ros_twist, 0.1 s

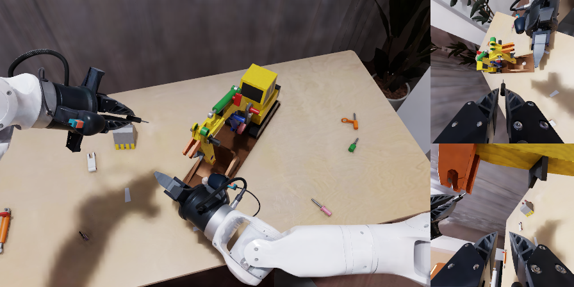R 420 103 175, 80 59 -10, 12 -33 -94, 21. L 496 143 310, 25 -64 -73, -56 51 -65, 9. Camera 84 62 819, 52 -12 -84, -23 -97 0

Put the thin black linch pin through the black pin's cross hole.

right_twist: {linear: {x: 0.000, y: 0.000, z: 0.000}, angular: {x: 0.00, y: 0.00, z: 0.00}}
right_gripper: {position: 0.022}
left_twist: {linear: {x: -0.001, y: -0.077, z: 0.020}, angular: {x: 0.53, y: -0.21, z: -0.39}}
left_gripper: {position: 0.000}
